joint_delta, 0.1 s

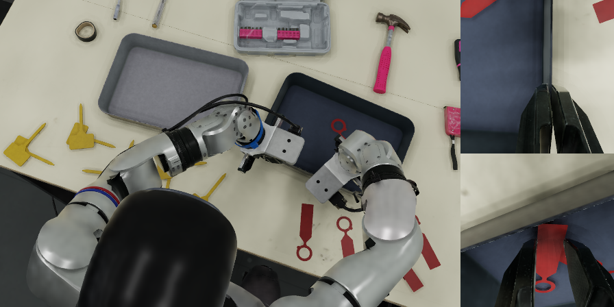R joints -75 -44 97 44 -21 -30 44, 328 -192 18, 10 -5 -99, 52 85 1, 22. L joints -60 5 -49 41 9 23 -58, 305 -68 39, 3 -54 -84, -98 13 -12, 3. Camera 15 -63 925, 29 9 -95, 30 -95 0

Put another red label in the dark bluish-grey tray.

R501509505533496485495514 L500500500500500500500497
